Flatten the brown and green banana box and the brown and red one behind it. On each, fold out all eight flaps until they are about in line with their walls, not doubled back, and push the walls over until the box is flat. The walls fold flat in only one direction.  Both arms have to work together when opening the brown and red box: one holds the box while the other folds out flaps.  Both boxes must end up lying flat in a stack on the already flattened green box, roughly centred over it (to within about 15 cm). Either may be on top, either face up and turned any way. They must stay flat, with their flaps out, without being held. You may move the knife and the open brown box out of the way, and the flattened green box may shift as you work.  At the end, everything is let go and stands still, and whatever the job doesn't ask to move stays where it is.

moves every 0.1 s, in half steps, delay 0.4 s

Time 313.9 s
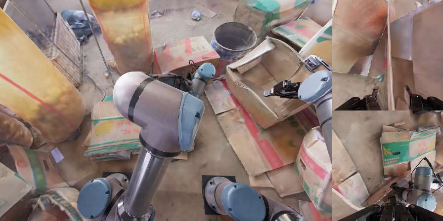C565 R596619322449579534417445504000 L537699387489592538473461588050

L509526513500496500495
L508534515498496501490
L503540516498498501494
L500544516500498500495
L497546518500500500495
L496538517
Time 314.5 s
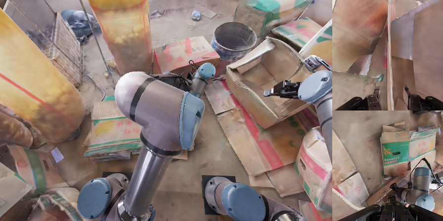C565 R596619322449579534417445505000 L537701389488592537471461587045

L496540514500500500490
L496542511500500500490
L496546511500500500490
L498544510
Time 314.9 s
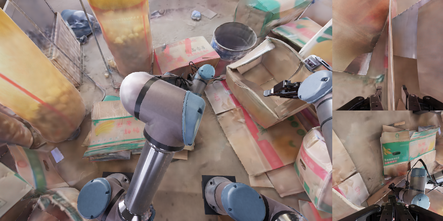C565 R596619322449579534417445505000 L538706391488592537471461587040

L498532507500500500469
L500522506500500500470
L498512504500500500470
L500508503500500500471
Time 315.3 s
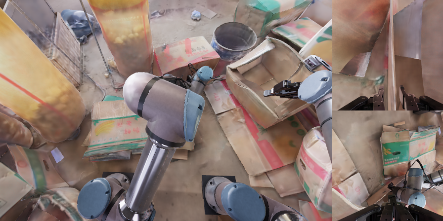C565 R596619322449579534417445505000 L537711392488592537471461587030

L498504501500500500485
L498504501500500500495
L500502500500500500495
hold
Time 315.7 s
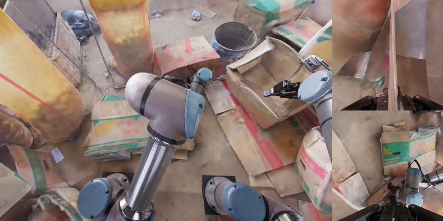C565 R596619322449579534417445505000 L537713392488592537471461587005

hold
hold
hold
hold
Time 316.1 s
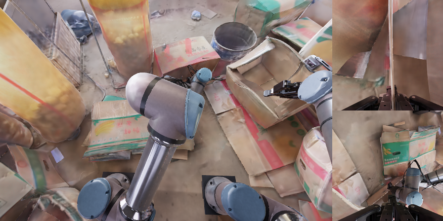C565 R596619322449579534417445505000 L537713393488592537471461587005

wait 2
L500488500497500500496
L500476497494500500496
L500464497492500497496
L502454499490502498496
L503446500489502496496
L503450500492502497496
L503450500490502495496
L503448500490500495496
L502446499489500496496
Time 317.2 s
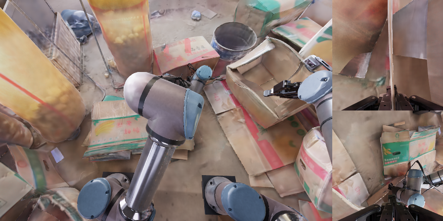C565 R596619322449579534417445505000 L537710392488594533471465589005

L503444497489500496496
L503444497489502496496
L502450499489502496496
L503450497488502495496
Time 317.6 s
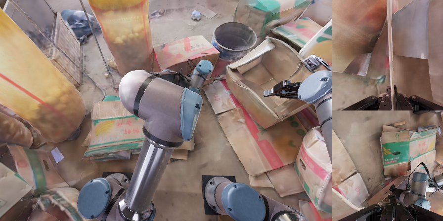C565 R596619322449579534417445505000 L537705392490595529471469591005

L503448497488502495496
L503446497485502495496
L505444496485502495496
L505444496483502493496
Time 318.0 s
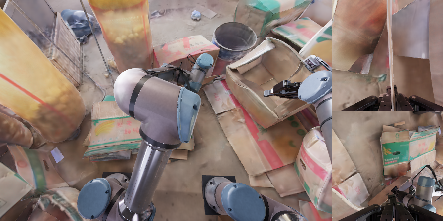C565 R596619322449579534417445505000 L537699391491597524471474592005

L503448495485502495496
L503448495485502495496
L503448495485502495496
L503446495485502495496
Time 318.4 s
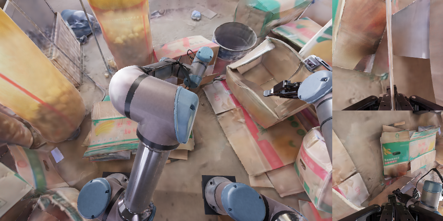C565 R596619322449579534417445505000 L538694390493598518471481594005

L503444495485502495496
L503444495483502493496
L503448497485502495496
L503448497489502496496
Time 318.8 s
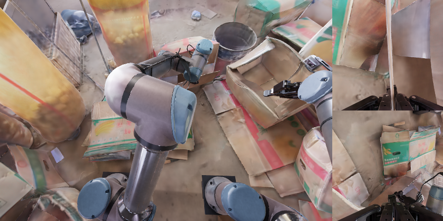C565 R596619322449579534417445505000 L538689390495599511471488595005

L503448497492500497496
L502446499
L502444499
L502444499497500497496
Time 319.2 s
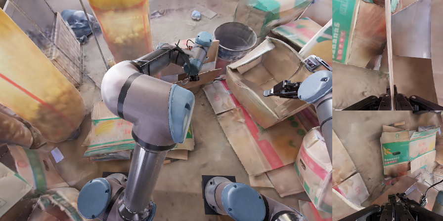C565 R596619322449579534417445505000 L538683389498600504472495596005

L502448499
L502448499
L501448502
L501446502
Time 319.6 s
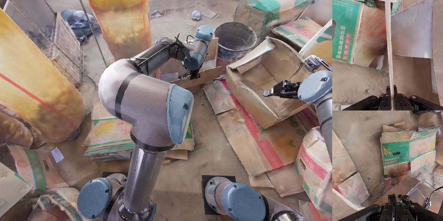C565 R596619322449579534417445505000 L538677388498600502472498596005

L501444502
L501444502
L500450503499500498496
L498450507501500502496
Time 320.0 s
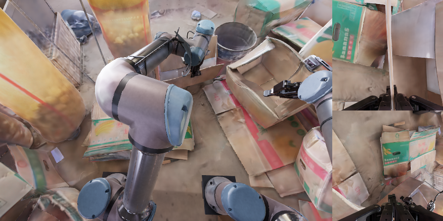C565 R596619322449579534417445505000 L538672388499600501472499596005

L498450513504500502496
L498448515507500502496
L495448518510498502496
L496448520510498502496
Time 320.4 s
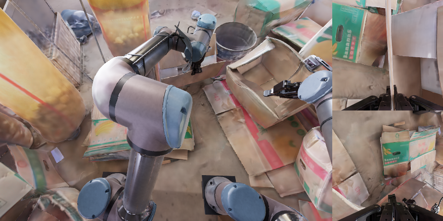C565 R596619322449579534417445505000 L538666388499600501472499596005

L496452517510498502496
L496452517510498502496
L496452520510498502496
L496450520510498502496
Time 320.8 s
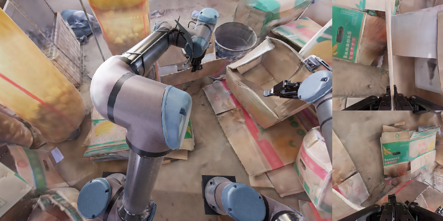C565 R596619322449579534417445505000 L538661390498600503472496596005

L494448521511498504496
L494448521511498504496
L496452520510500502496
L494454521511500504496
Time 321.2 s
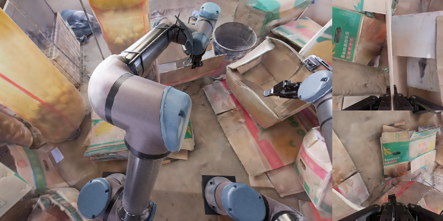C565 R596619322449579534417445505000 L537656392497600507471493595005

L494454521513500502496
L493452522513500502496
L493450525514498504496
L493448525514498504496
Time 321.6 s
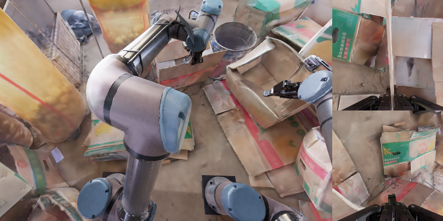C565 R596619322449579534417445505000 L536651395496599511470489595005

L494452524513498502496
L494452521513498502496
L493450519513500502496
L493448519513500502496
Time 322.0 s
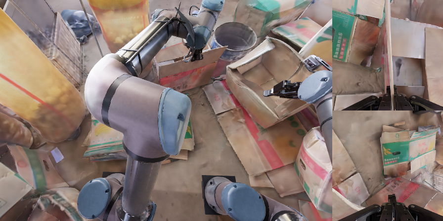C565 R596619322449579534417445505000 L535647397494599515470484594005

L492444518513500502496
L492444518513500502496
L493448517511500504496
L493448514511500504496
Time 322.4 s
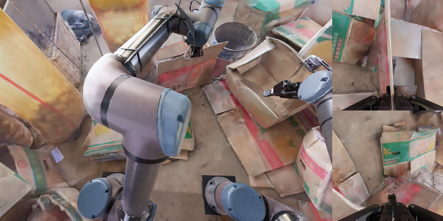C565 R596619322449579534417445505000 L534642400493598519470479593005

L494448511511500504496
L494446508510500502496
L492446507510500502496
L494448505510500502496
